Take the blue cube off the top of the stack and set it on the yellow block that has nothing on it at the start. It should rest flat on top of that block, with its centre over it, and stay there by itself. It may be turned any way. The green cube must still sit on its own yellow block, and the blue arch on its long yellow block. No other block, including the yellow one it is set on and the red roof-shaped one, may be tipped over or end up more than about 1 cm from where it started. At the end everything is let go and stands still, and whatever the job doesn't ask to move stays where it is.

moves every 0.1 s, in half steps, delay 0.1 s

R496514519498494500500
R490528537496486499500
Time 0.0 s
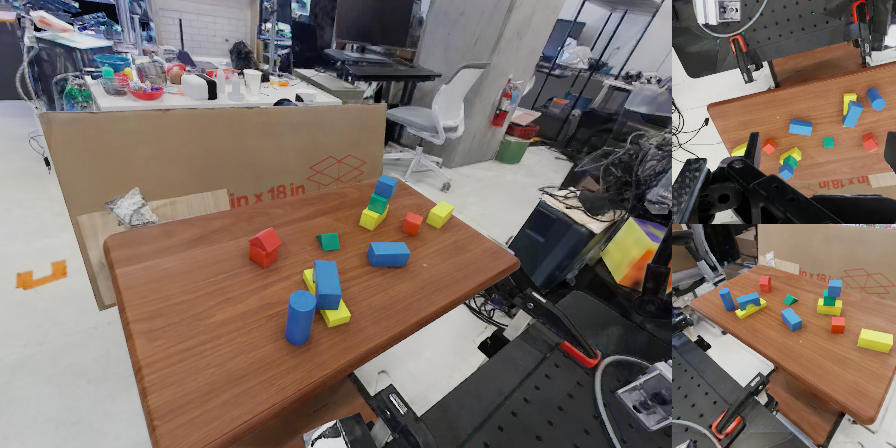C534 R553484292502598519407509464089e629419188

R484550572494478499500
R479568600493472498500
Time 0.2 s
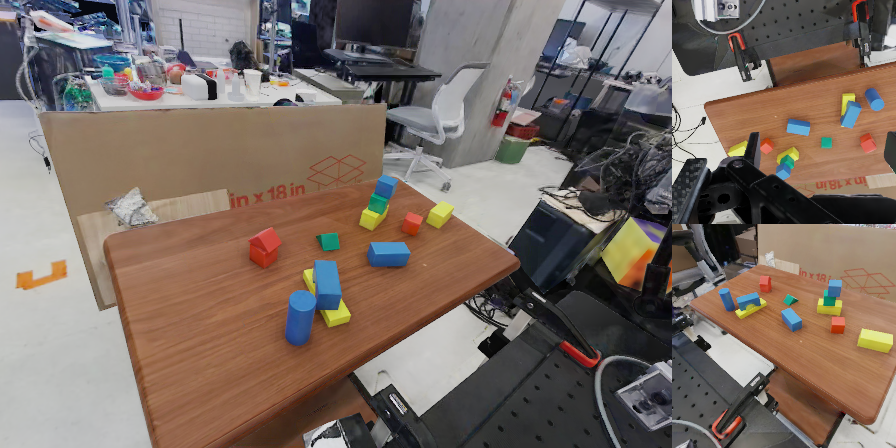C534 R552486294501598519408508462089e628417189

R475584627491468496500
R471594645490468494500
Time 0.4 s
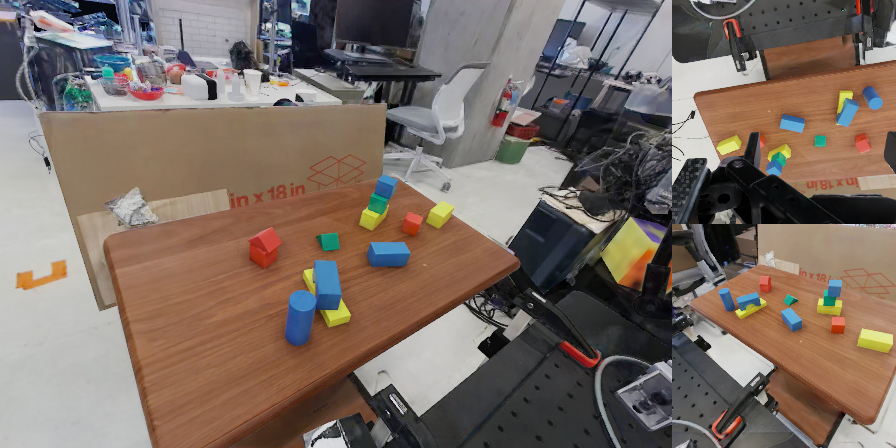C534 R550491300499598518411508455089e625412195

R468596658488468495500
R463596665488468495500
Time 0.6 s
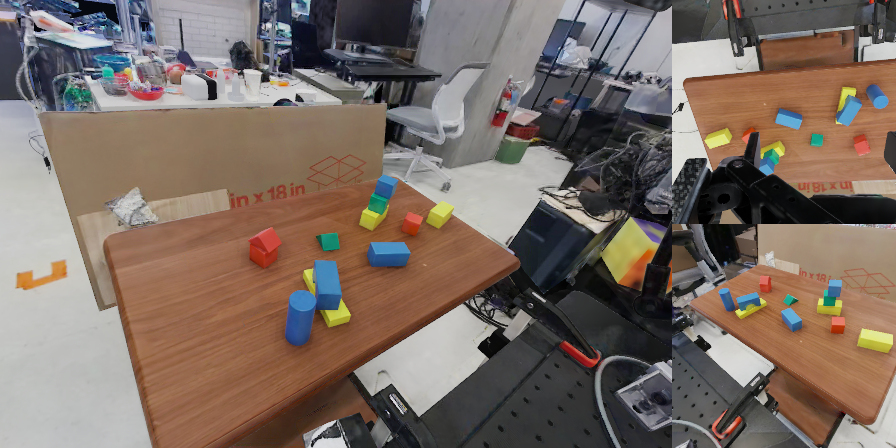C534 R549498309498599516415507448089e620406205

R463596671488468495493
R461596674490466494493
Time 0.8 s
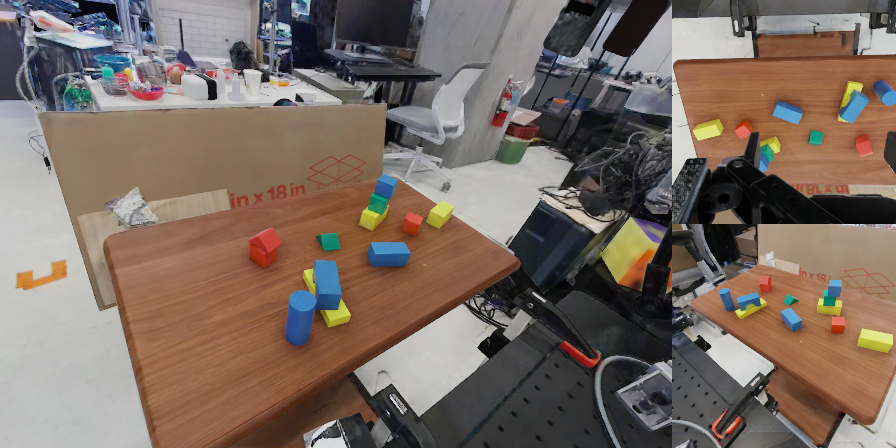C534 R546504320498599513419506442089e612401218

R461598674490466494490
R461600674492466494500
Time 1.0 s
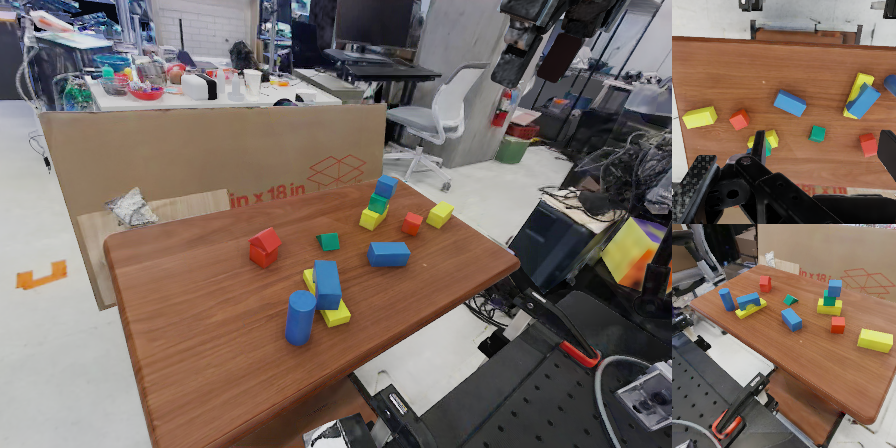C534 R544511331497599510424505435082e605398232

R459602672492466494492
R459604670493466496495
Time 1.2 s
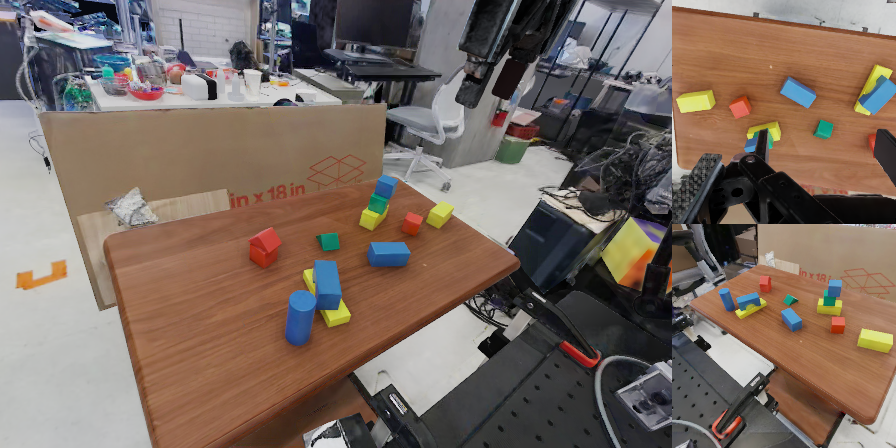C534 R542518342498600508430504429078e598399246

R458608666491466498491
R457614663491468498500
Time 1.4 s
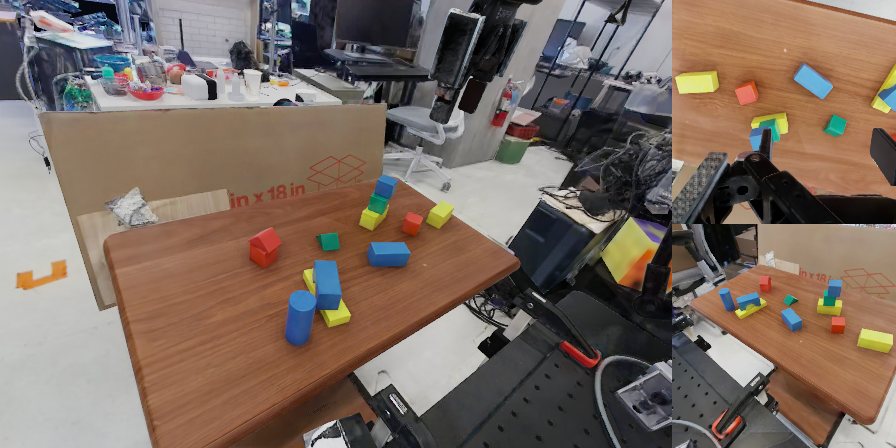C534 R539526352500600506436504423073e591402258

R462612643492468500492
R465610621492468500500
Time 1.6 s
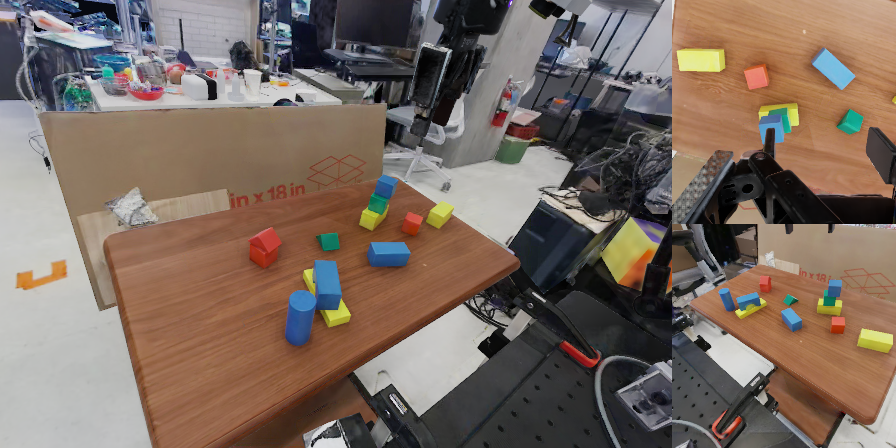C534 R537534363500600504442503418068e585408270

R473596585492474502494
R477580557495482503500
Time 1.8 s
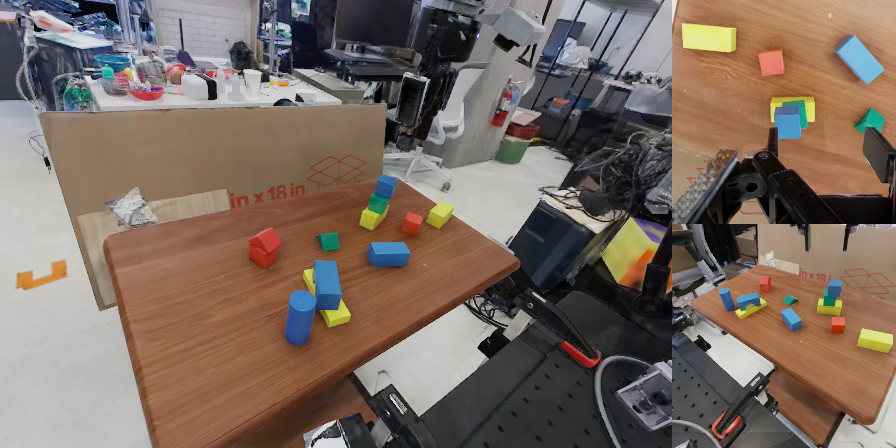C534 R536543371501600502449502414064e581414279

R481556533495490503500
R484536520499494504500
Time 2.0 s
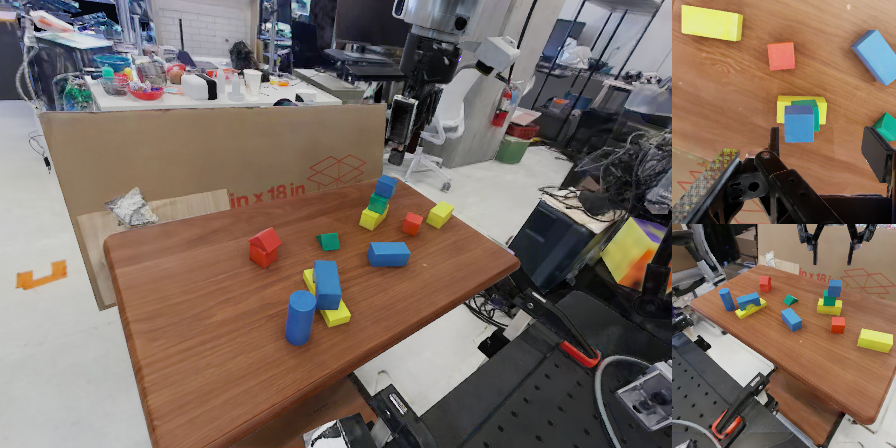C534 R535550374502600500452501412063e579419284

R485516516499496504500
R489502513501498506500
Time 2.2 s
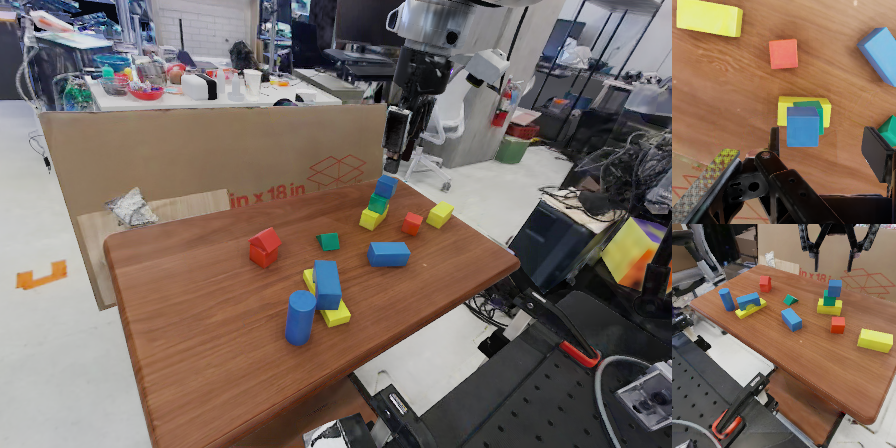C534 R535553375502600499453500412063e578421286

R491496513
R492494510
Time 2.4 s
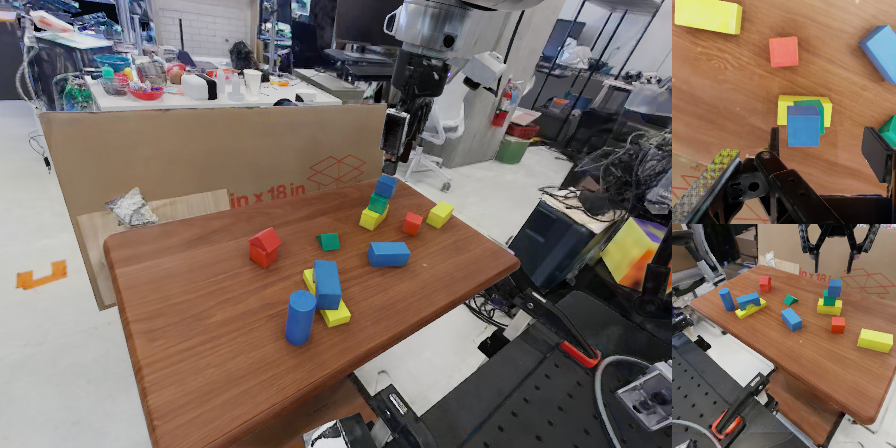C534 R534553375502600499453500411063e577422287

R494496508
R494496508
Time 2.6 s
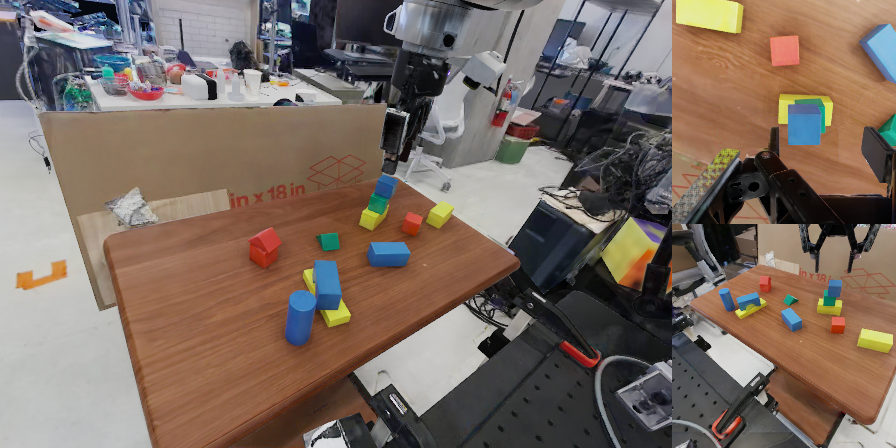C534 R534553375502600499453500411063e577422287

R494496508
R494496508
R494496508
R494496508
R495496505
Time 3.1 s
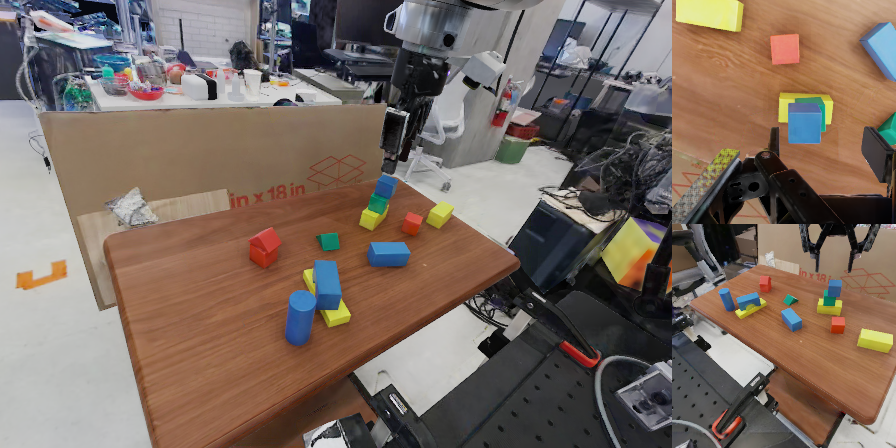C534 R534553376501600500454500411063e578422287

R497498503
hold
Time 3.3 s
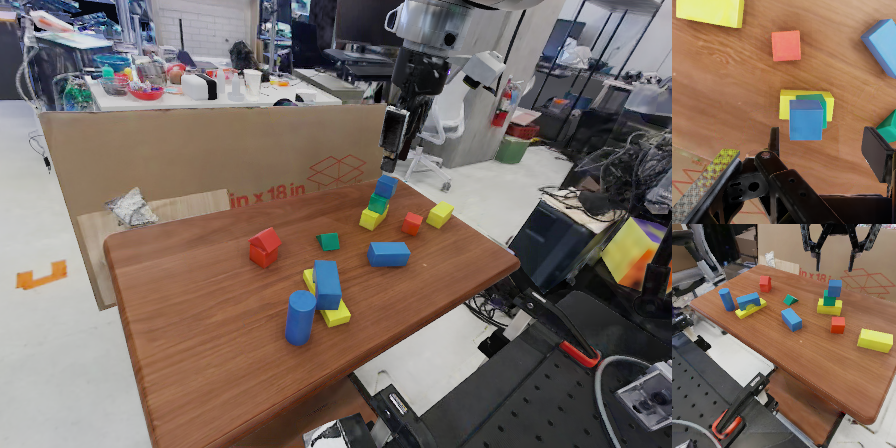C534 R534553376500600500454500411063e578422287

hold
hold
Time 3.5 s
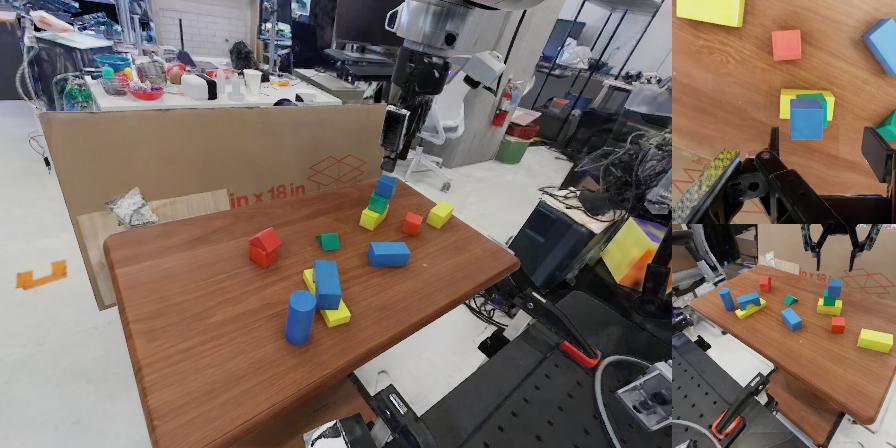C534 R533553376500600500454500411063e578422287

hold
hold
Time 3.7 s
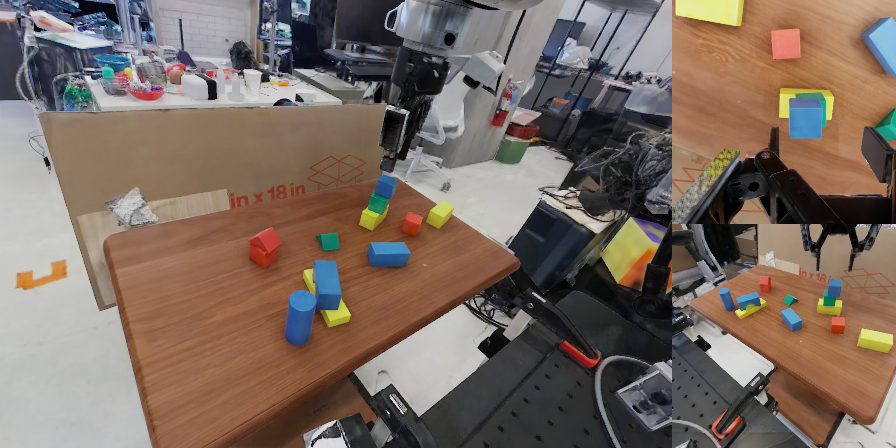C534 R533553376500600500454500411063e578422287

hold
R503512505
R509526510
R509540510500502500500
R506546509
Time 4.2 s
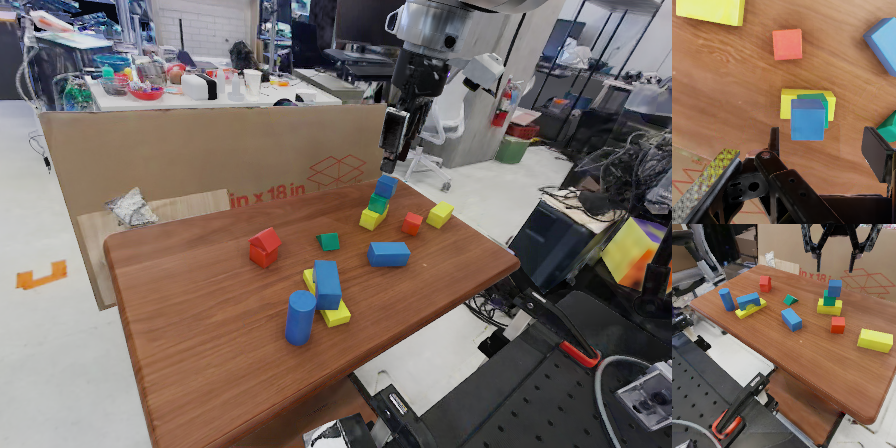C534 R534554376499600500454500411063e578422288

R502544508
R498536507
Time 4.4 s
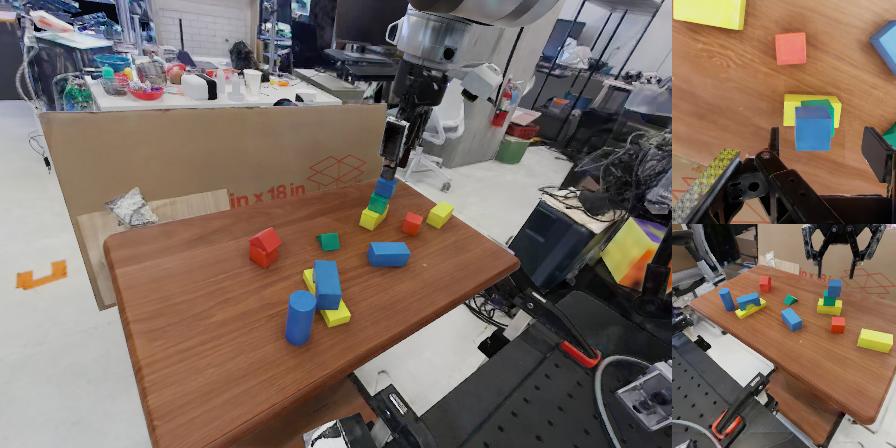C534 R535558377499600500453500412063e578424289

R498526507500502500500
R497520505
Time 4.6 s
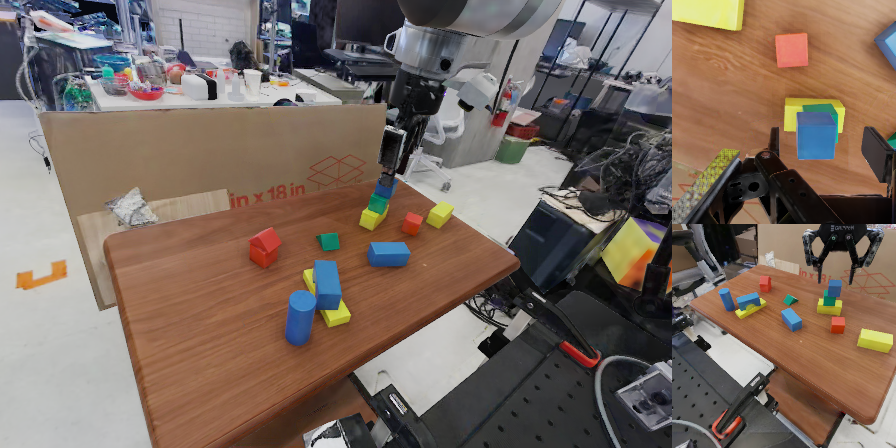C534 R535560377499600500453500412063e577425291

R497518505
R497518505
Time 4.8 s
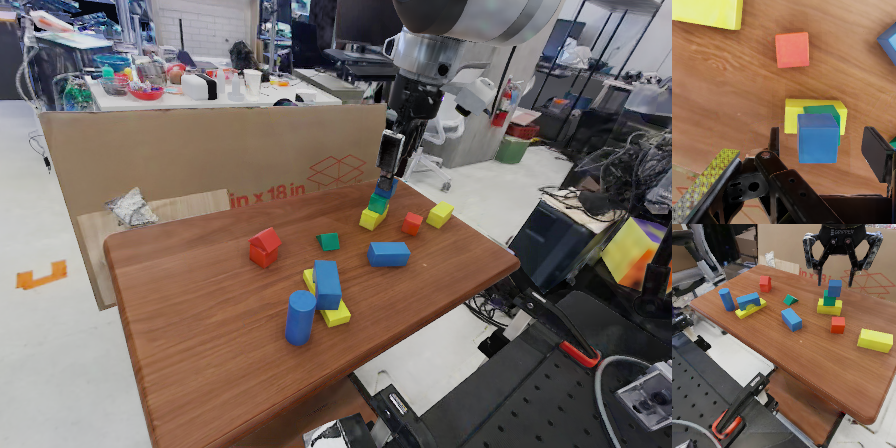C534 R535562377499600500453500412063e577426291

R497516505
R499514504
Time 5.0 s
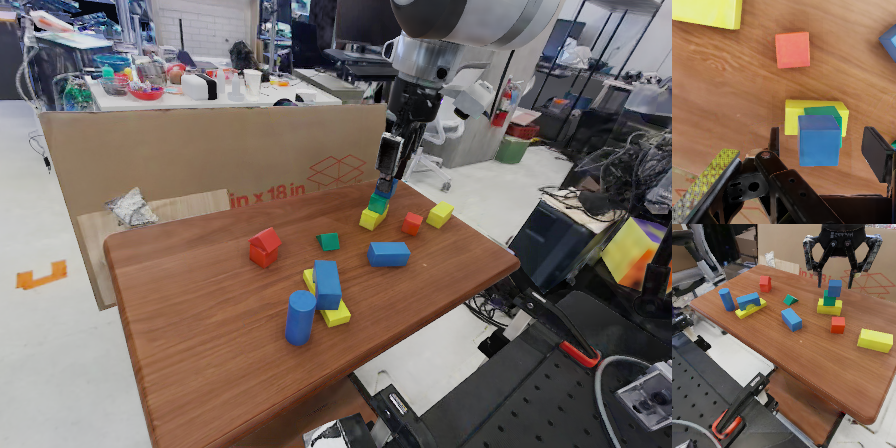C534 R535563377499600500453500412063e577427292

R499514502
R499510502
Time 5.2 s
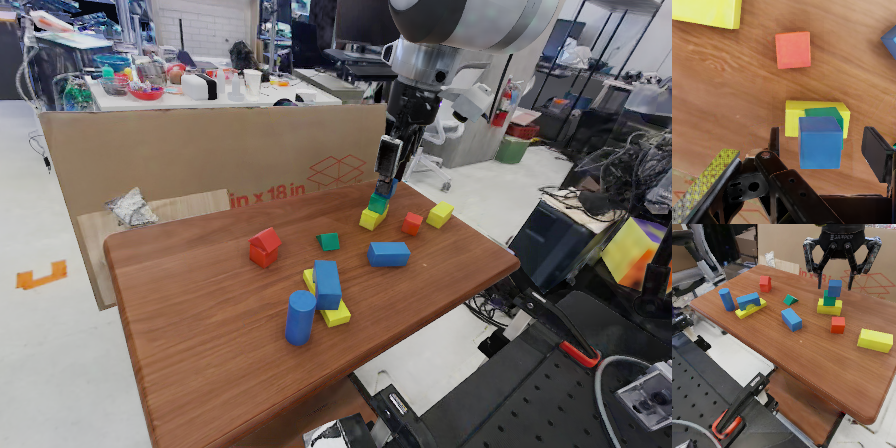C534 R535564377499600500453500412063e576427292

R499506502
R499504502
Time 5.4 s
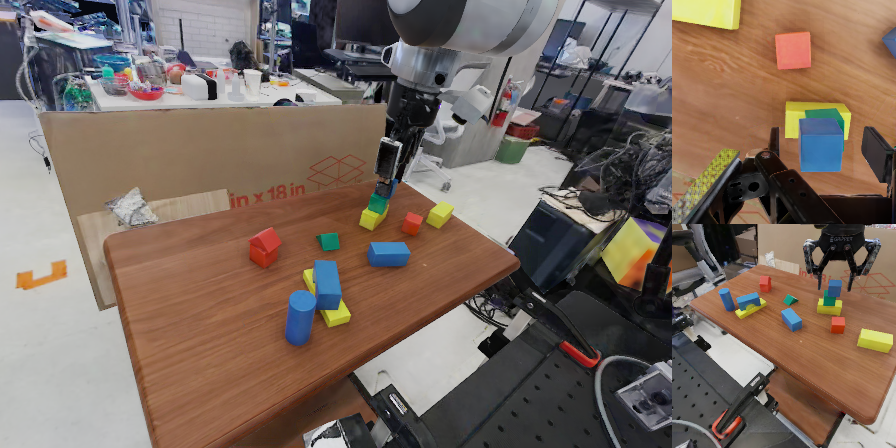C534 R535564377499600500453500412063e576427292

R499502502
hold
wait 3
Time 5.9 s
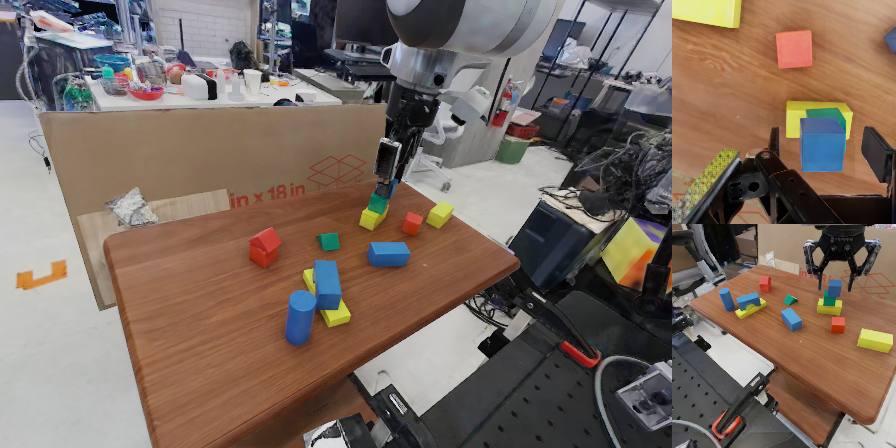C534 R534565378499600500453500412063e576428293

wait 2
R500500500500502498460
R500500500500502498460
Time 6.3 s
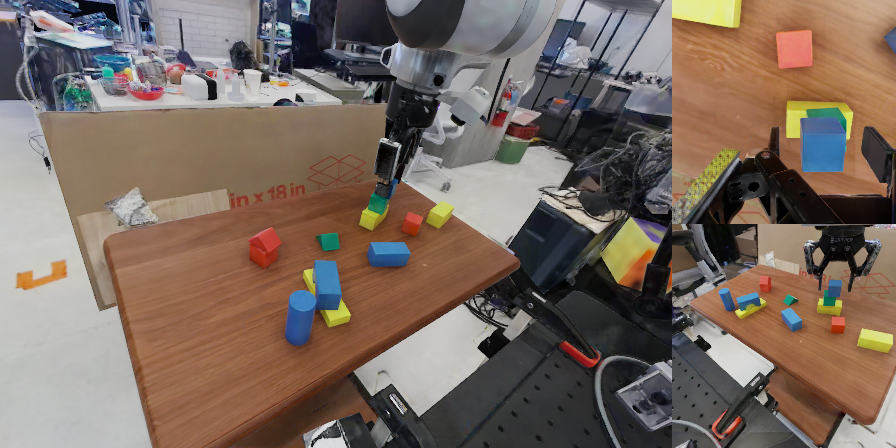C534 R534565378499600500453500412062e576428293

R500500500500500498460
R500500498500500498460
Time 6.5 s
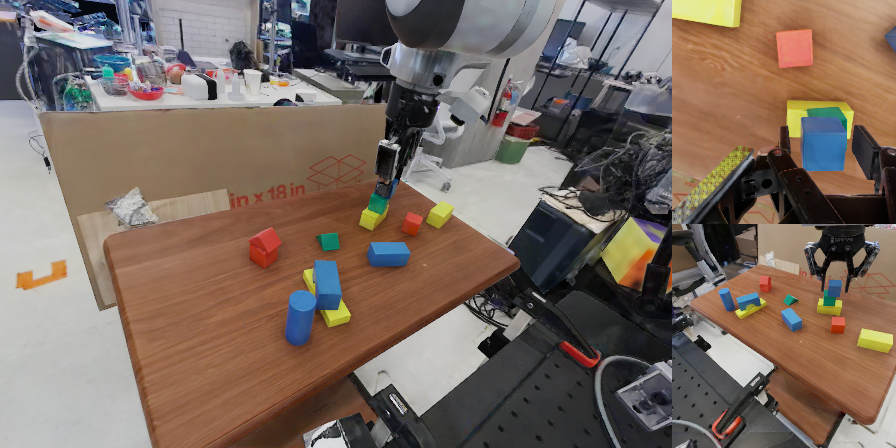C534 R534565378499600500452500412045e576428293

R500500498500500498462
R501500498500500498472
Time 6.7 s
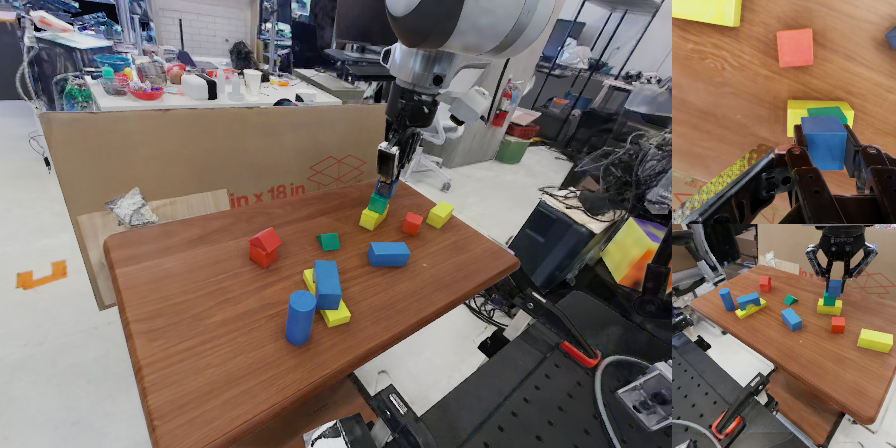C534 R534565378499600500452500412029e576428293

R501500498500500498472
R501500498500500498472
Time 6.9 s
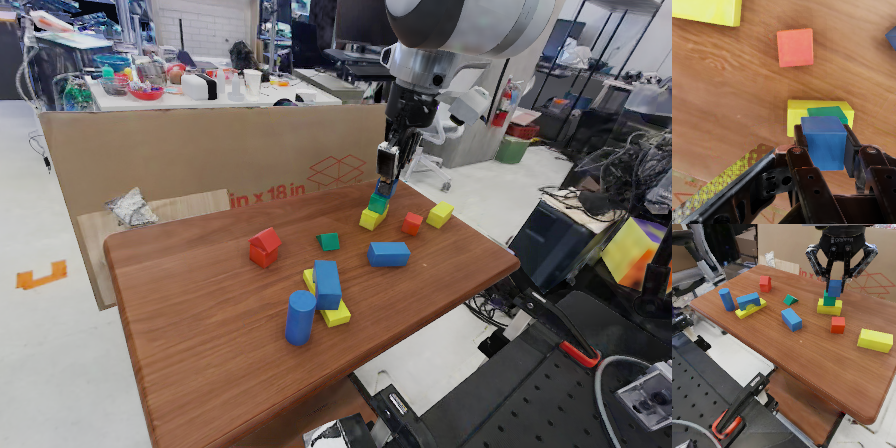C534 R534565378499600500452500412029e576428293

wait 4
R501486498
R503474497
R510456500
R521438501
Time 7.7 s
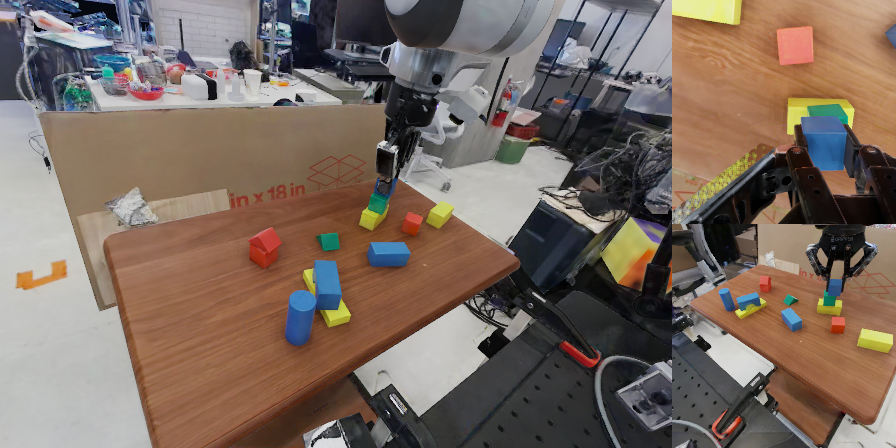C534 R534564378499600500452500412029e576428293

R531438501
R539442501
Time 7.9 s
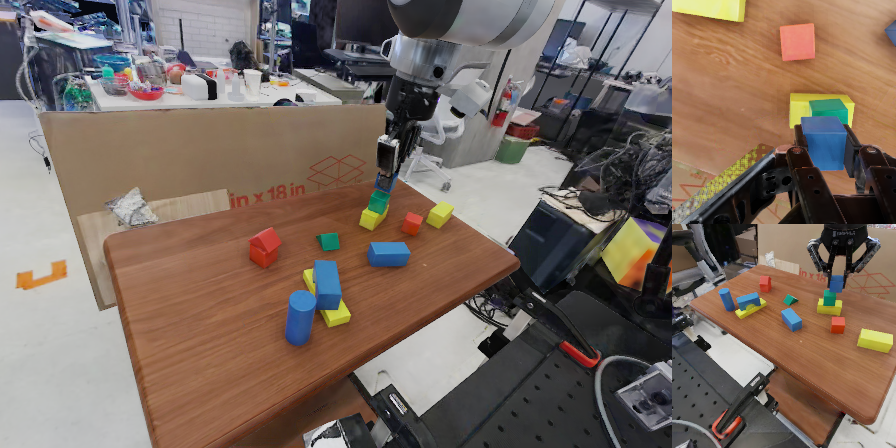C534 R534561379499600501452500412029e577427292

R536460496
R529474491
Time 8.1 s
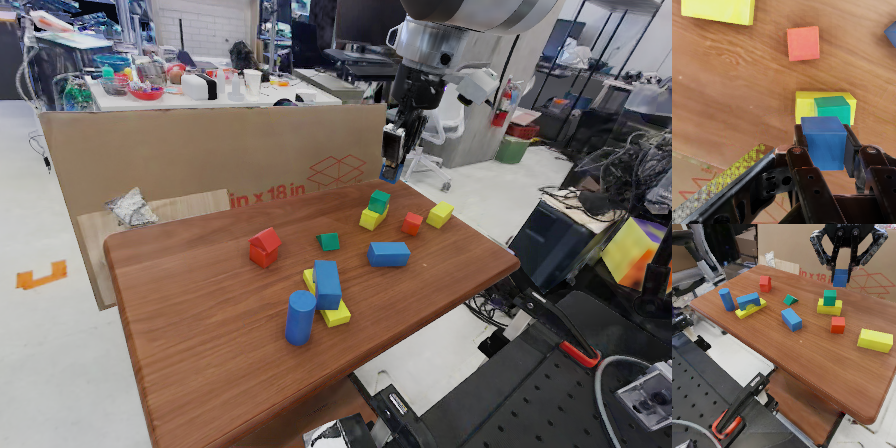C534 R535558380499600501451500413029e578425291

R521484487
R519488485498496499490
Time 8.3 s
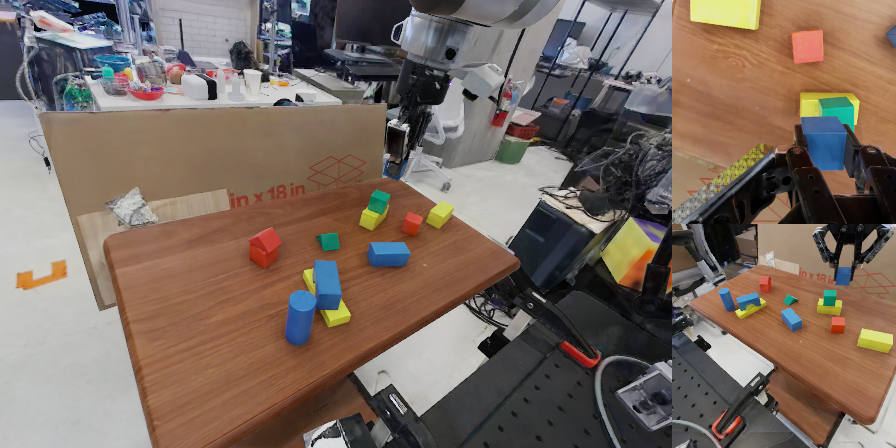C534 R536557381499600501451500413029e578425291

R517488486498494499490
R517488486498494499490
R517488486498494499490
R517488486498496499490
R517488486498496499490
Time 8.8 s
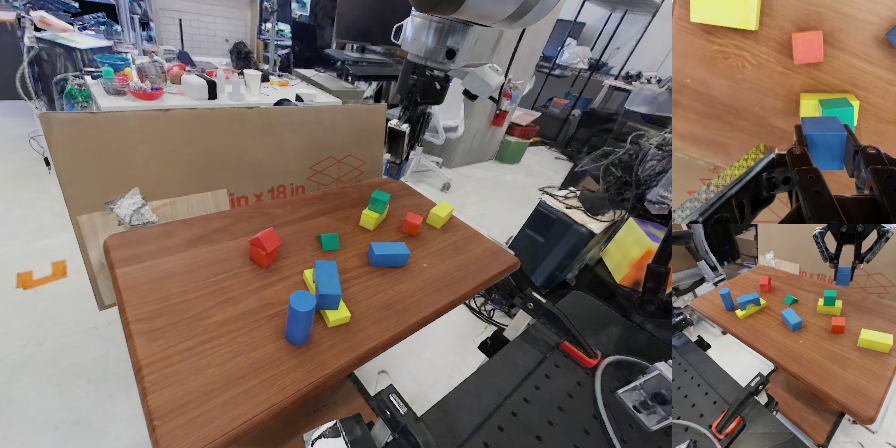C534 R537557381499600501451500413029e578425291

R515488486
R514488488
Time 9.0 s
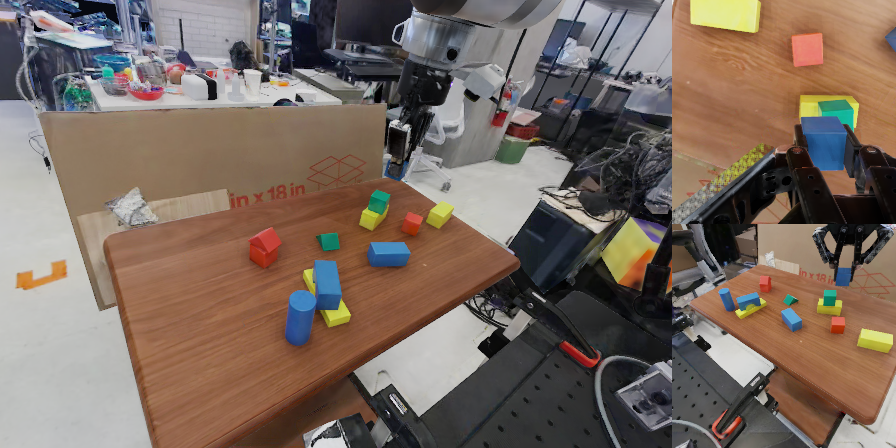C534 R537557380499600501451500413029e578425290

R514488488
R512488489
R512488489
R512488489
R512488489
R512488489
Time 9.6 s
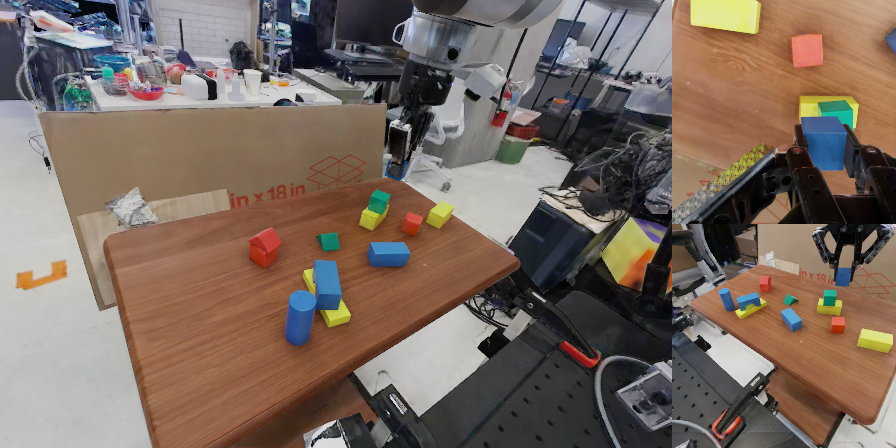C534 R537557380499600501451500413029e578424290

R512490491
R509492494
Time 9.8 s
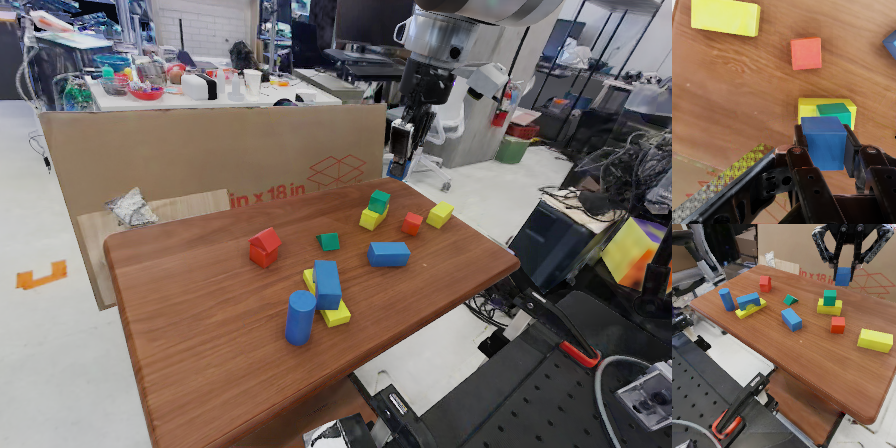C534 R538556380499600500452500413029e579424290

R505496495
hold
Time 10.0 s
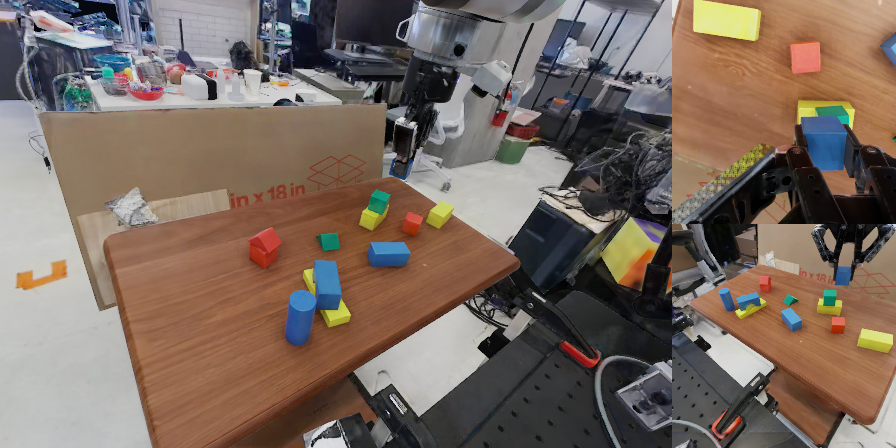C534 R539555379500600500452500412029e579423289

hold
hold
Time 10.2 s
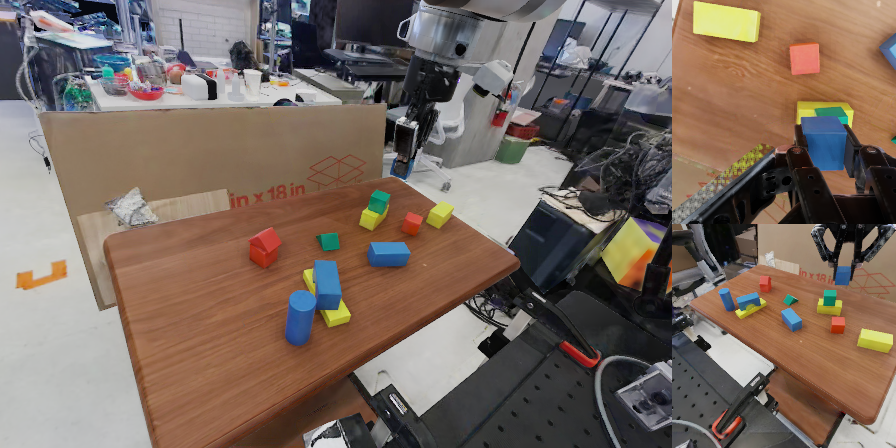C534 R539555379500600500452500412029e579423289

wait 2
R516498506
R531494511
R560494520
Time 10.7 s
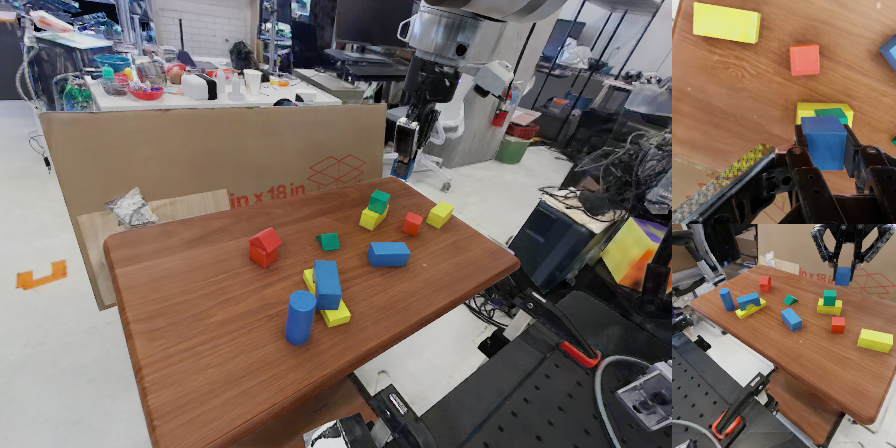C534 R539555379500600500452500412029e580423289

R582494526
R602502531
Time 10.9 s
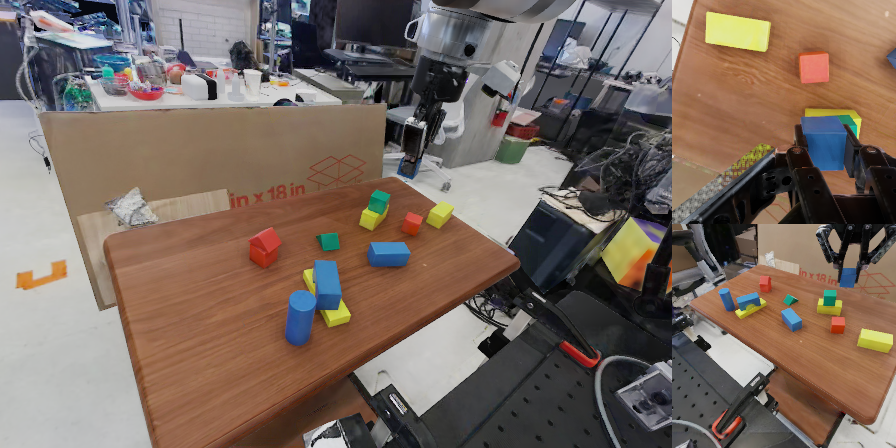C534 R544555381500600500452500412029e581422290

R613508533
R602520529
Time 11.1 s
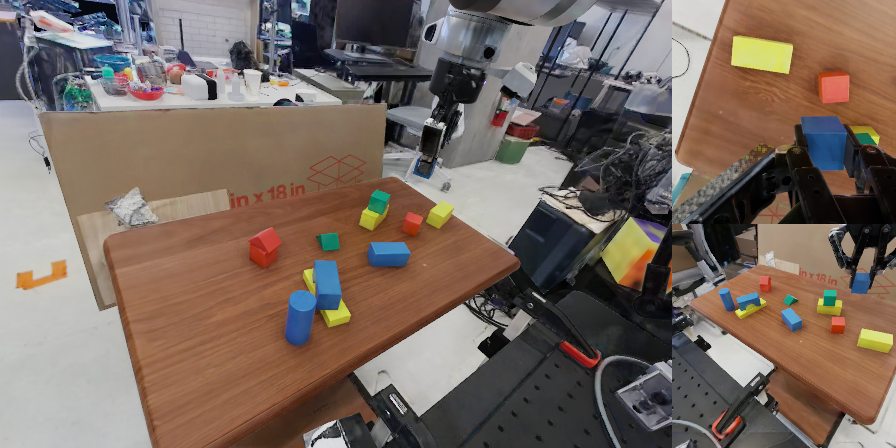C534 R552555383500600500452500412029e584422290

R587528527
R552540518
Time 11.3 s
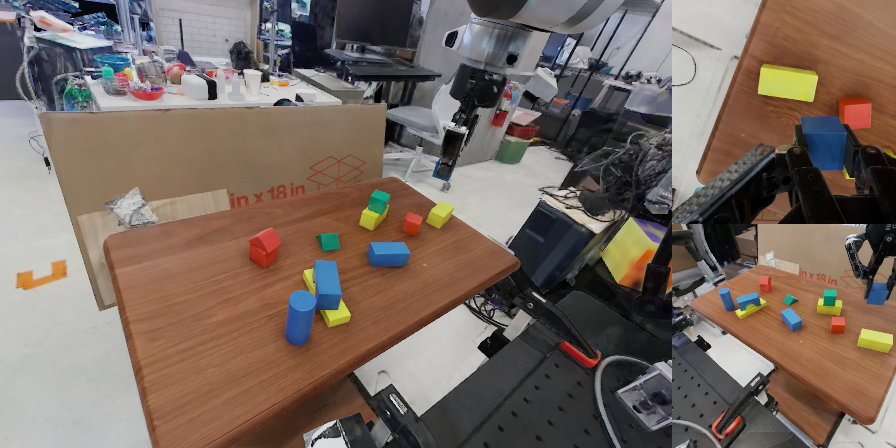C534 R561555385501600499452500412029e587422291

R522550515
R501552514
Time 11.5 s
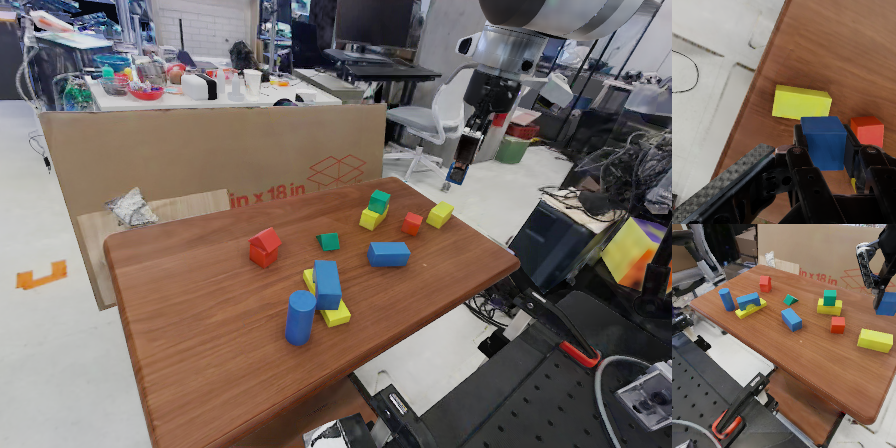C534 R566557385501600498452499412029e589423292

R492548516
R488534519
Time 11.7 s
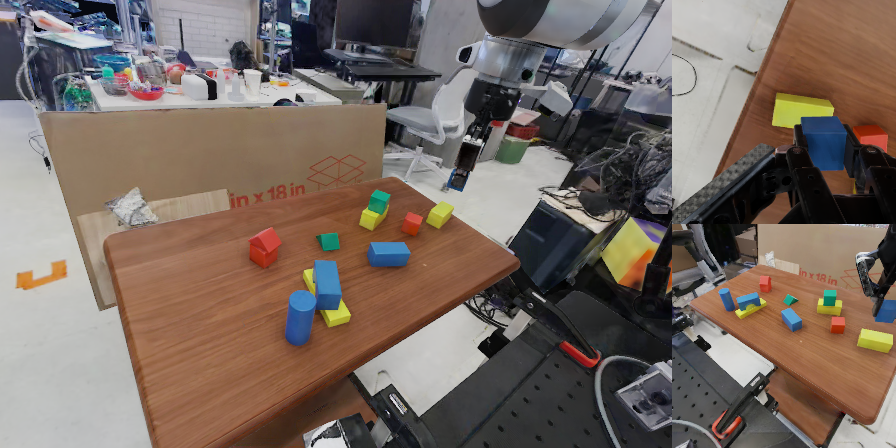C534 R567560385501600498453499412029e589424293

R488524519
R489516521
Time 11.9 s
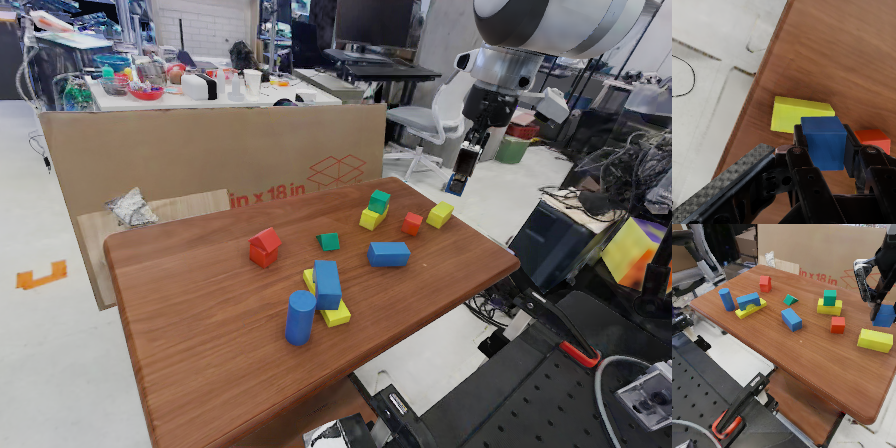C534 R567562385501600498453498412029e589424294

R489512521
R489512521
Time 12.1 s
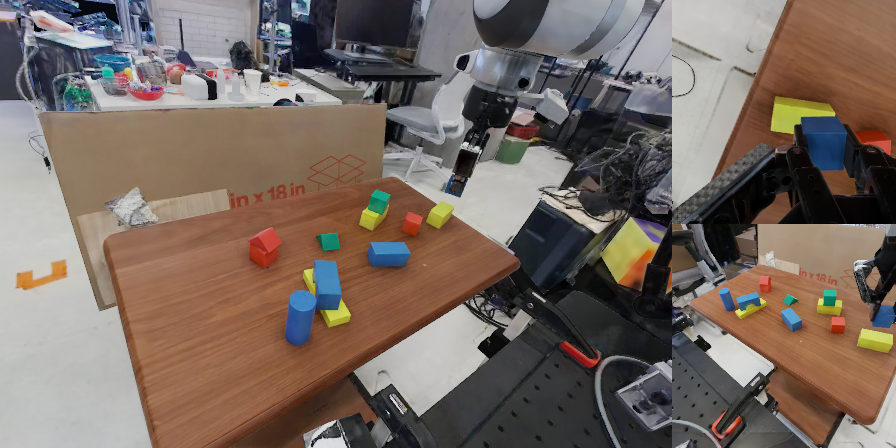C534 R567562385501600498453498412029e589425294

R489512521
R489512521
R489514521
R488514519
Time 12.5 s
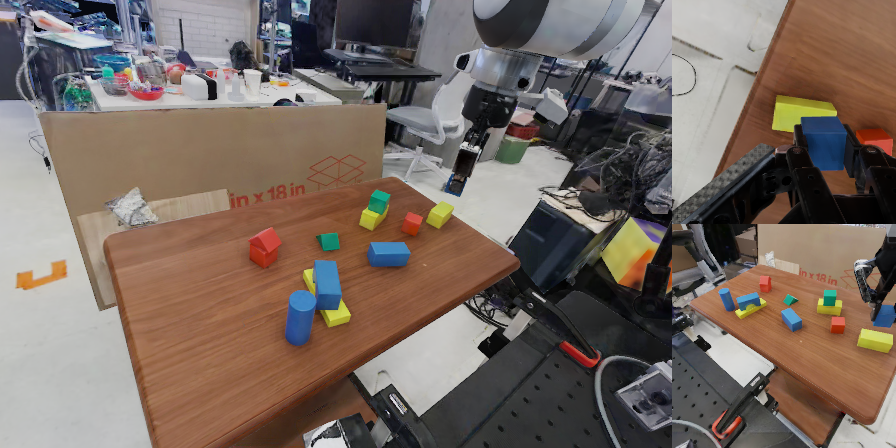C534 R567562385501600499453499412029e589425294

R491512514
R490508511
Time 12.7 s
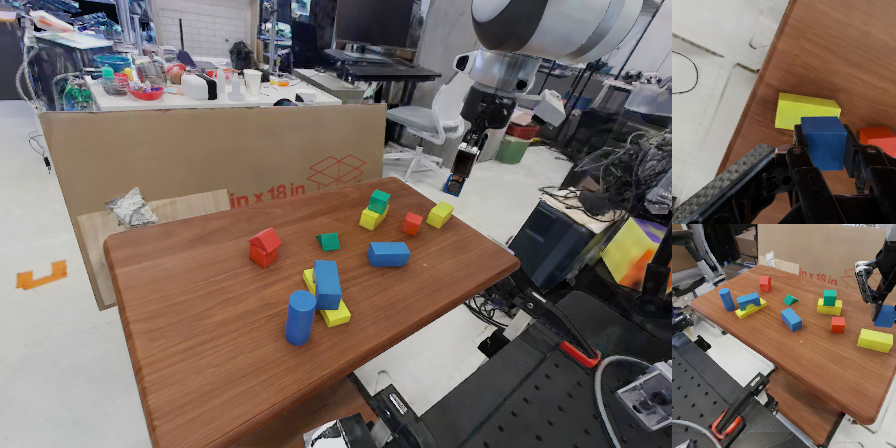C534 R567563386501600499452500412029e588425295

R492506510
R492506510
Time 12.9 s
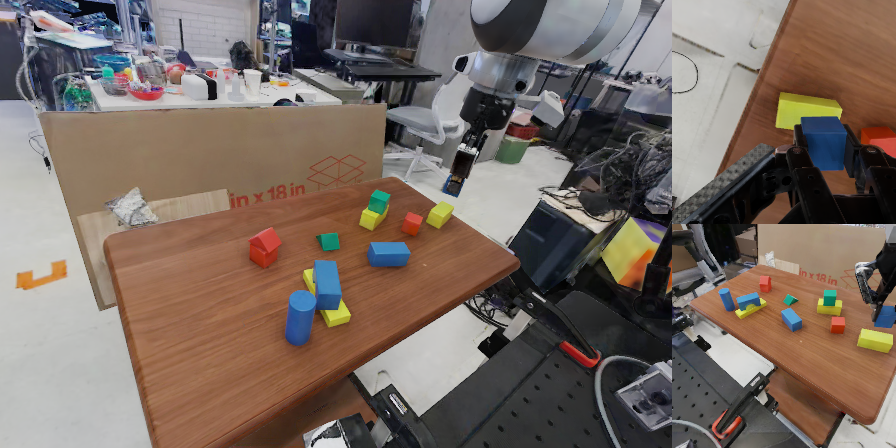C534 R567563386501600499452500412029e588425295

R492506508
R492506508
R492506508
R492506508
R492506508
R494506508
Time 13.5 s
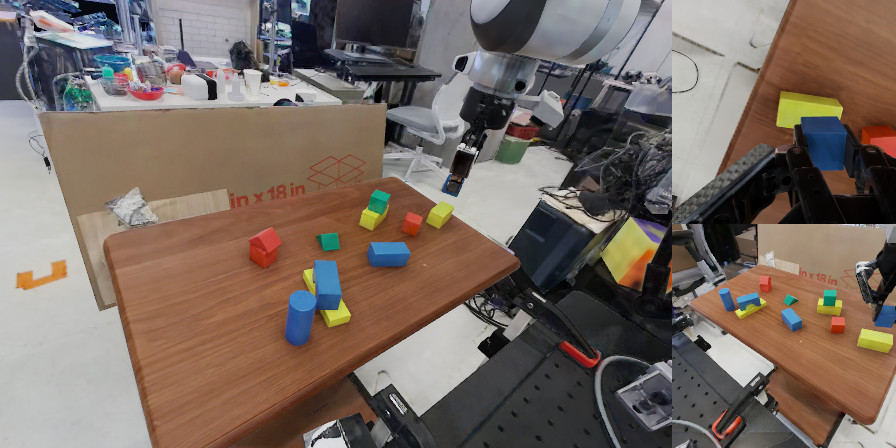C534 R567563386500600499452500412029e588426295

R495504505
R497502503
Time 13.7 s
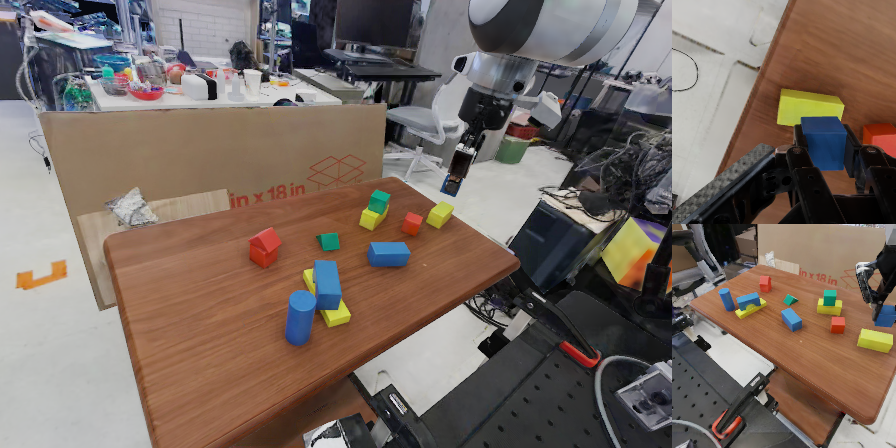C534 R566563387500600500452500412029e588426295

hold
hold
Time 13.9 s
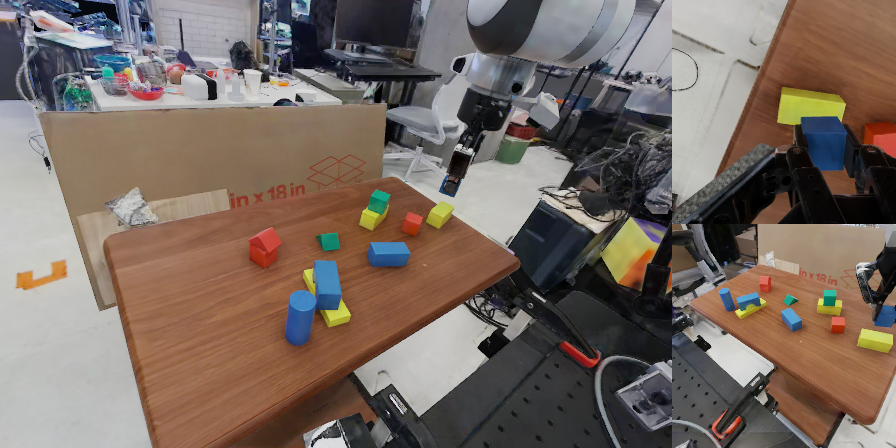C534 R566564387500600500452500412029e588426296

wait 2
R504508499
R508518498
R508526498
